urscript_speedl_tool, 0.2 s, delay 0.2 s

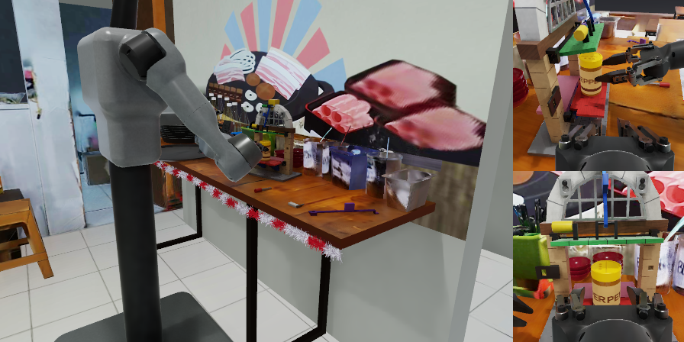R 24 273 1437, 63 26 73, 76 0 -65, 65. L -79 294 1496, 70 50 -51, -59 0 -81, 25. Camera 399, 0 25 97, 100 -1 0

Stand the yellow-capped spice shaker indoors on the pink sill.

speedl(in_tool([-0.001, -0.001, -0.023, 0.00, 0.00, 0.00]), a=5) # right
rq_move(67) # right
speedl(in_tool([0.000, 0.000, 0.000, 0.00, 0.00, 0.00]), a=5) # left
rq_move(184) # left
